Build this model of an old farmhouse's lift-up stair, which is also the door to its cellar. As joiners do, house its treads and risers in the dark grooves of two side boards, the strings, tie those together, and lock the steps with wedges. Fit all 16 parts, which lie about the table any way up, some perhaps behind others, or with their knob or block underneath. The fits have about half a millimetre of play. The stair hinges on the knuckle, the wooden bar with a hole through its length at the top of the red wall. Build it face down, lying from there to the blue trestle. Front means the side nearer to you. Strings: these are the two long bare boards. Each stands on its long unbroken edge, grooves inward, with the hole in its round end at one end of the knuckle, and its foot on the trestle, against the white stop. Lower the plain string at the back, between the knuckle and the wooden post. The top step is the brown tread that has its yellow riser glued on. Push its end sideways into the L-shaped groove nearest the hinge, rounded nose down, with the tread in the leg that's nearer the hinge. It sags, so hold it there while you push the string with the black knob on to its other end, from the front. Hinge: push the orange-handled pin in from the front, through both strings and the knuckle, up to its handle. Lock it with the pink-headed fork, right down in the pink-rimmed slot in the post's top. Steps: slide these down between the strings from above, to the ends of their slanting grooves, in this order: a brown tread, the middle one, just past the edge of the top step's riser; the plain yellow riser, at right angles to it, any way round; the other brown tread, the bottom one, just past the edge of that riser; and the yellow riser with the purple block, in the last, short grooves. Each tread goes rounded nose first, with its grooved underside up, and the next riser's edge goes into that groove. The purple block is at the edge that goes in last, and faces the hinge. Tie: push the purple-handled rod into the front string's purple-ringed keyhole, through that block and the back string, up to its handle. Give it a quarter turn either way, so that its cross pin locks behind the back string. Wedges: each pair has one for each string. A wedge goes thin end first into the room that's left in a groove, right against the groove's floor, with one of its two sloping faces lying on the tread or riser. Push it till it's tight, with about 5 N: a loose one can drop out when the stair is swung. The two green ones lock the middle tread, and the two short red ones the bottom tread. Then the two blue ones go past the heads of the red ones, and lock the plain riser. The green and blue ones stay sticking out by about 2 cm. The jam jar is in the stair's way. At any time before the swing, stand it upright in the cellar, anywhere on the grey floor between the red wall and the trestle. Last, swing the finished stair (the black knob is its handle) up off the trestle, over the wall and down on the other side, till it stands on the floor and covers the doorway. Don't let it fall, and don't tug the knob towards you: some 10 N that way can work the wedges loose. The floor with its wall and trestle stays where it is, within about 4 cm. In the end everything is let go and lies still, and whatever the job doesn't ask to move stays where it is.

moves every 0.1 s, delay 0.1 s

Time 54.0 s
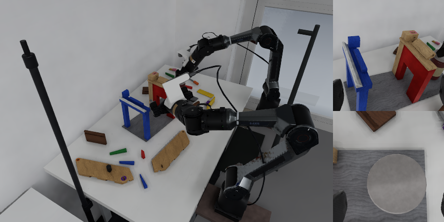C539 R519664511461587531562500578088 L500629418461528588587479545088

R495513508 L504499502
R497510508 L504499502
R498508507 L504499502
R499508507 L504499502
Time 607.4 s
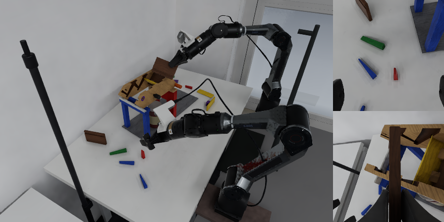C539 R505620464420553471513561578010 L490659398443566549568505573088

R492498514495507500492 L509490513505507498500
R492497513496506500492 L508491511504507498500
R493497512497506501492 L508492510503507498500
R493497512497505501492 L508493510503507498500
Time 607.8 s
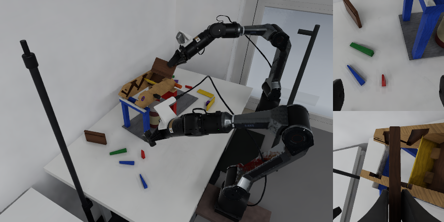C539 R503621467421555473520565573010 L491656401446563555571499571088

R494498512497505501492 L509493511503507498500
R493498512497505501492 L509493511503506498500
R494496509498504502492 L507495509502506499500
R495495508499503502492 L506496507501505499500
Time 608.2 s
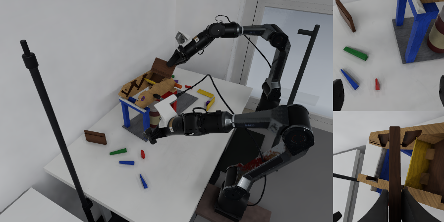C539 R503622469421555474524567570010 L492654403448562559572495569088

R495495507500502503492 L506498506500505499500
R495495507501502503492 L506499505500505499500
R495495507501502503492 L506499505500505499500
R495495507501502503492 L506499505500505499500
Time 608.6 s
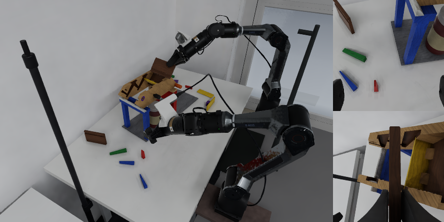C539 R503622469421556475525567569010 L492654403448561559572495569088

R496495507501502503492 L506499505500505499500
R496495506501502503492 L506499505500505499500
R496495506500502503492 L506500505499505499500
R496494506500501503492 L506500505499505499500
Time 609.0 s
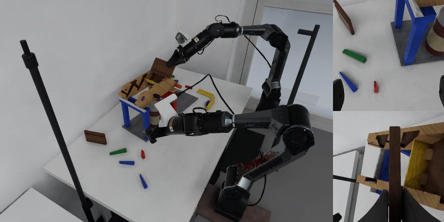C539 R503622469421556475525567569010 L492654403448561560572495569088

R496494506501501503492 L506500505499504499500
R496495506501501503492 L506500504499504499500
R495494506500501503492 L506500504499504499500
R495494506500501503492 L506500505499504499500
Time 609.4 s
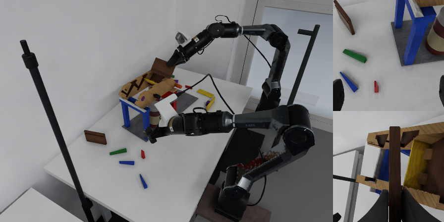C539 R503622469421556475526567570010 L492653403447561560572495569088

R495494506501501504492 L506500505499504498500
R496494505500502504492 L505500505499505498500
R496495505500502503492 L505500505500505499500
R495495505500502503492 L506500505499505499500
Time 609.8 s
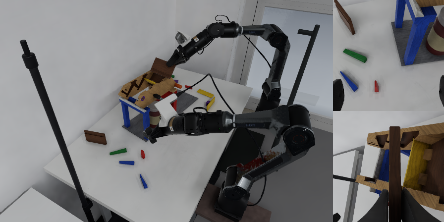C539 R503622469421556475525567570010 L492653403447561559572495569088

R495495505500501504492 L506501505499505499500
R496494505501501504492 L506502505499504498500
R496495505501501504492 L505501504499504499500
R496495505500502503492 L505501504499504499500
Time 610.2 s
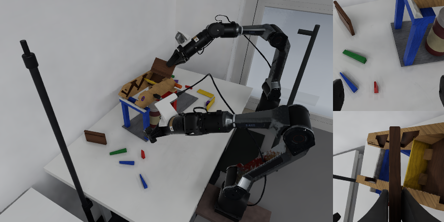C539 R503622469421556475525567570010 L492653403447561560572495569088

R495495505500502503492 L505502504499505499500
R496495505500502503492 L505501504499505499500
R496495505501501504492 L506501504499504498500
R495495505501501504492 L506502505499504498500
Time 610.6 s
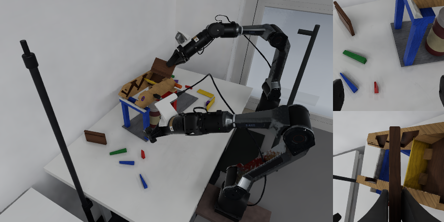C539 R503622469421556475526568569010 L492653403447560560573495569088

R495495506501501504492 L506502505499504498500
R496495505501501504492 L505501504499504498500
R496495505501501503492 L505501504499504498500
R495495505500502503492 L505501505499504499500
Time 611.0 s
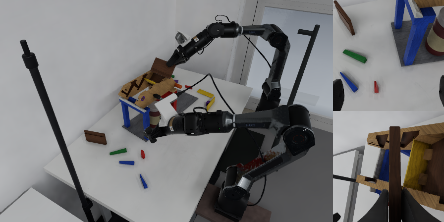C539 R503622469421556475525567570010 L492653403447561560572495569088

R496494505500502503492 L505501505499505499500
R496495505500502503492 L505501505499505499500
R495495505501501504492 L505501505499505499500
R496495505501501504492 L505501505500504498500
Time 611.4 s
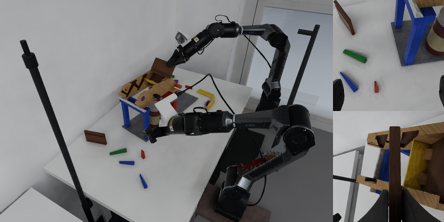C539 R503622469421556475526567569010 L492653403447561560572495569088

R496495505501501504492 L506501505500504498500
R495495505501501503492 L505501505500504498500
R495495505501501503492 L505501504499504498500
R496494505500502504492 L506501504499504498500
R496494505500502504492 L506501505499505499500
R496495505500501503492 L505501505499505499500
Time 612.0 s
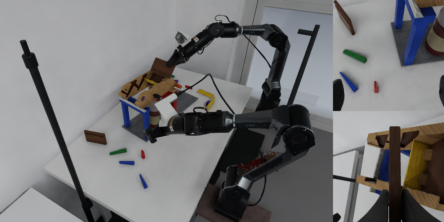C539 R502622469421556475526567570010 L492653403447561560572495569088

R496495505500501503492 L505501505499505499500
R496495505501501504492 L505501505500504498500
R496495505501502504492 L506501505500504498500
R496495505500502503492 L505501505500504498500
R496495505500502503492 L505501504499504499500
R496494505500501504492 L505501504499504499500
R496494505501501504492 L505501504499504498500
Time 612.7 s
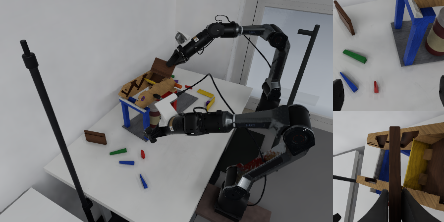C539 R502622469421556475526567569010 L492653403447561560572495569088

R496495505501501504492 L506501504499505499500
R496495505500502503492 L505501505499505499500
R496495505500502503492 L505501505499505499500
R496495505500502503492 L506501505499504498500
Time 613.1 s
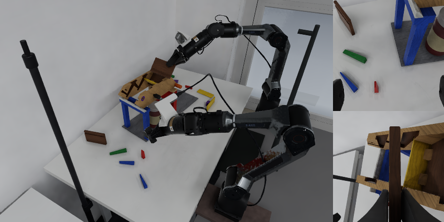C539 R502622469421556475526567569010 L492653403447561560572495569088

R496495505501501504492 L506501504500504498500
R496495505501501504492 L505501504499504498500
R496495505501501504492 L505501505499505499500
R496495505501501504492 L506501505499505499500
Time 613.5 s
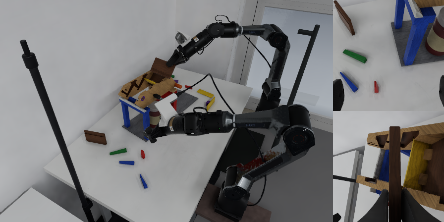C539 R502622469421556475526567569010 L492653403447561560572495569088

R496495505501501503492 L505501505499504499500
R496495505501501503492 L505501505500504498500
R496494505500502504492 L505501505500504498500
R496494505500502504492 L505501504499505499500
R496495505500502503492 L506501504499504499500
R496495505500501503492 L506501505499504498500
R496495505500501504492 L506501505500504498500
R496495505501501504492 L505501504499504499500
R496495505501502503492 L505502505499505499500
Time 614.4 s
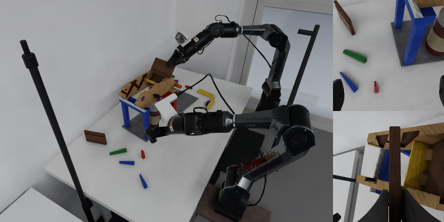C539 R502622469421556475525567570010 L492653403447561560572495569088

R496495506500502503492 L505501505499505499500
R496495506500502503492 L505501505499504499500
R496494505501501504492 L505502504499504498500
R496495505501501504492 L505502504499504498500
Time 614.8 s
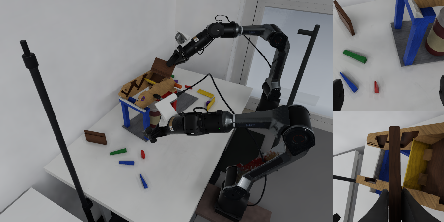C539 R502622469421556475526567570010 L492653403447561560572495569088

R496495505501501504492 L505501505499504499500
R496494505500501504492 L505501505499504499500
R496494505500502503492 L505502504499504498500
R496495505500502503492 L505501504499504498500
R496495505500502503492 L505501504499504499500
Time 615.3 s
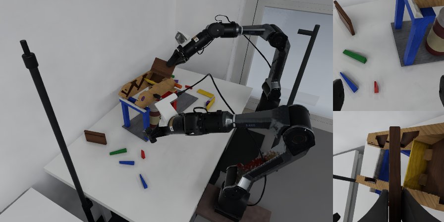C539 R502622469421556475526567569010 L492653403447561560572495569088

R496494505501501504492 L506501505499505499500
R496494505501501504492 L505501505499505499500
R496494505501501504492 L505501505499504499500
R496495505501501503492 L505501504499504498500
R496495505501501504492 L505502505500504498500
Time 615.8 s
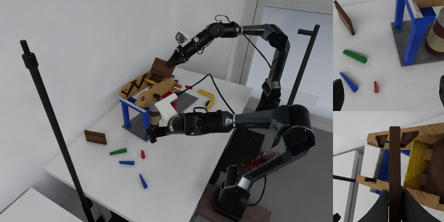C539 R502622469421556475526567570010 L492653403447561560572495569088

R496495505500501504492 L505501505499504499500
R496495505501501503492 L505501504499505499500
R496495505500502503492 L505502504499504498500
R496495505500502503492 L505502504499504499500
R496494505500502503492 L506501505499505498500
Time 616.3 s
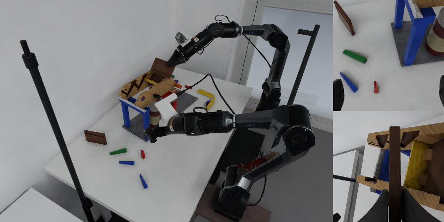C539 R502622469421556475525567569010 L492653403447561560572495569088

R496495505501501504492 L505502504499505499500
R496495505501501504492 L505502504499504499500
R496494506501501504492 L506502505499504498500
R496494505501501504492 L506502505499504498500
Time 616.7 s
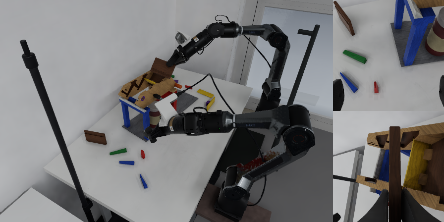C539 R502622469421556475525567570010 L492653403447560560573495569088

R496495505500502503492 L505502504499504498500
R496495505500502503492 L505501504499504499500
R496494505500502503492 L505501504499504499500
R493497512496506501492 L510490514506508498500
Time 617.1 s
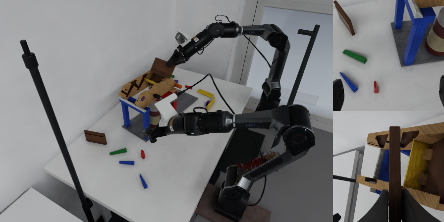C539 R502622469421556475526567569010 L492653403447561560572495569088

R491500519491511499492 L516478523512511498500
R491500519492510499492 L516478523511512498500
R490502520492511498492 L517472524513513500500
R490503520492511498492 L517468524515513501500
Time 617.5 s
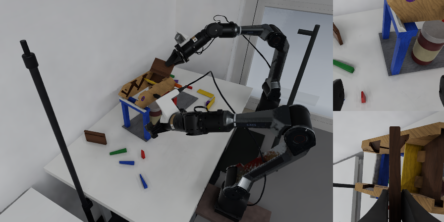C539 R501624472421557477534571561010 L494648407451555568575488564088

R491501518493510499492 L517470522514513501500
R492501512496507500492 L517469521513513502500
R492500506499504502492 L517471519512512502500
R492499504500502503492 L517472518511512503500
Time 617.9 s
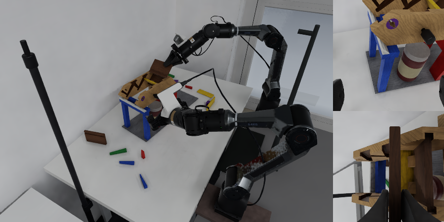C539 R499626475422559480543574552010 L496640412454543578580482557088

R493498502501501503492 L516474517510511502500
R493496502501501504492 L516477515509511502500
R494493502501501504492 L515480513508511502500
R495492503501501505492 L515482512507510502500
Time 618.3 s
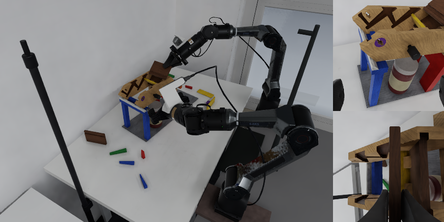C539 R499628476423560480544573552010 L497634415456536582582480553088

R495491503501501505492 L515482512507510502500
R495492503501501505492 L515482512507510501500
R495492503501501505492 L515483513507510501500
R495492503501501505492 L515484512507510501500
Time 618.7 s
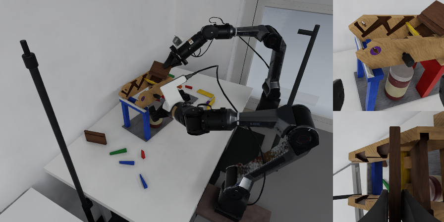C539 R499628476423560480544574552010 L497632415456533584583479552088

R495492503501501505492 L514487511505509501500
R495492503501501504492 L514489510504509501500
R496494503501501503492 L514490510504509500500
R497495502501500503492 L513491509504509500500
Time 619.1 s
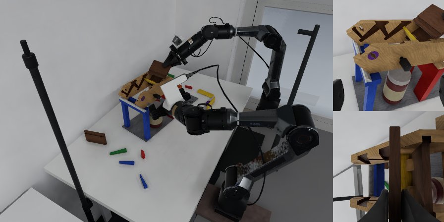C539 R498627476422559480543574551010 L497631416456531585584479551088

R497495502501500503492 L513491509504509500500
R497495502502500503492 L513491510504509500500
R497495502501500503492 L513491510503509500500
R497495502501501503492 L513492510503509500500
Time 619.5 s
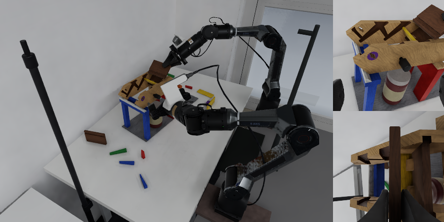C539 R498627476422559480543574552010 L497630416457530585584479550088

R497495502501501503492 L513492509503508500500
R497495502501501503492 L513493509503508500500
R497495502 L513493509503508500500
R497495502 L513494509503508500500
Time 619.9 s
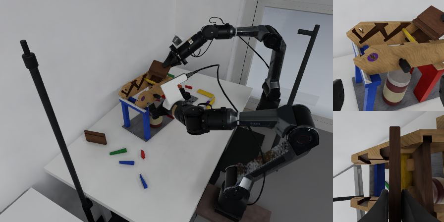C539 R498627476422559480543574551010 L497630416457530585584479550088

R497495502 L513494509503508500500
R497495503 L513494509503508500500
R497495503 L513494509503508499500
R498496502 L513494509503508499500
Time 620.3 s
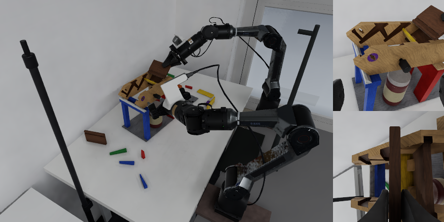C539 R498627476421558481543575551010 L497630416457530585584479550088

R498496502 L512494508503508499500
R499496502 L511494508503507500500
R499497502 L511494508503507500500
R499497502 L510495507503506500500
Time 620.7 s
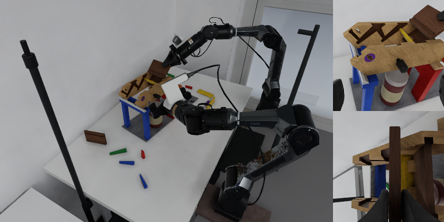C539 R498627476421558481542575551010 L498630416458529586585479549088

R499497502 L510495507502506499500
R499497502 L510496507502506499500
R499497502 L510496507502506499500
R499497502 L510496507502507499500
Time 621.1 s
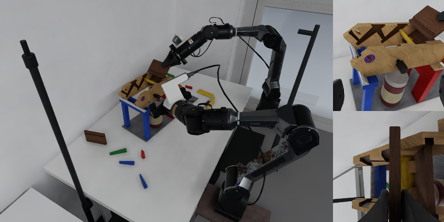C539 R497627476421558481542575551010 L498629417458529586585479549088

R500498501 L510496507502506499500
L510496507502506499500
L510496507502506499500
L510496507502506499500
L510496507502506499500
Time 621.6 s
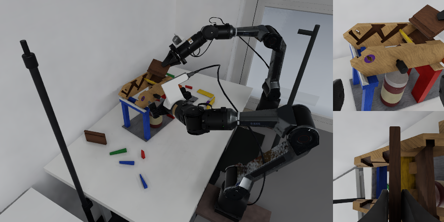C539 R497626476420557481542575551010 L498629417458529586585479548088

L509496506502506500500
L508496506502506500500
L508496506502505499500
L507496505502505499500
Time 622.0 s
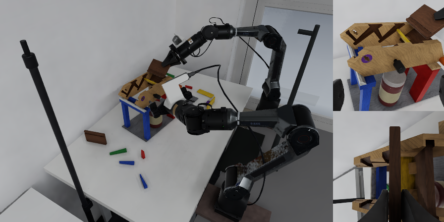C539 R497626476420557481542575552010 L499629417459529587586479547088

L506496505502504499500
L506496505502504499500
L506497505502504499500
L506497505502504499500
L506497505502504499500
L506497505502504499500
L506497505502504499500
L506497505502504499500
L506497505502504499500
L506497505502504499500
L505497504501504499500
L504498503501503500500
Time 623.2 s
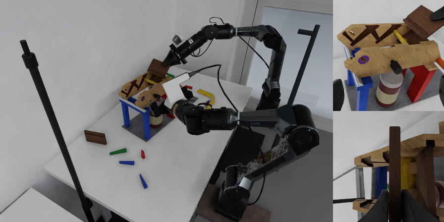C539 R497626476420557481541575552010 L500628418461528588587478545088

L502500502
hold
L500502501
L500502501
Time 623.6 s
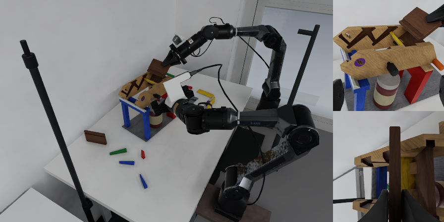C539 R497626476420557481541575552010 L500628418462527588587478544088

L500502501
L500502501
L500502501
L500503501
L500502501
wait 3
R499501499
R498502498
R497503497500499500492
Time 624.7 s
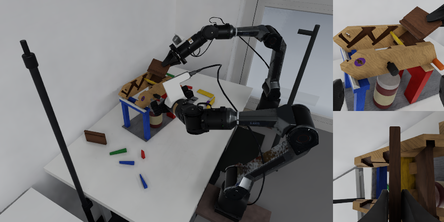C539 R497626476420557481541575552010 L500628418462527589587478544088

R496505496
R496505497
R497505498
R497505499
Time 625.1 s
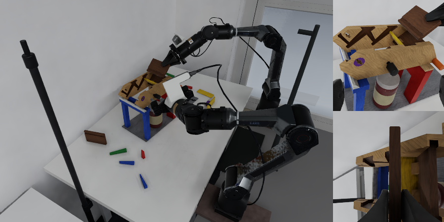C539 R497626475420556481540575553010 L500628418463527589587478544088

R497506499
R497506499
R497505499
R497505499
R497506499
R497506499
R497506499
R497506499
R497506499
R498505499
R498503499
hold
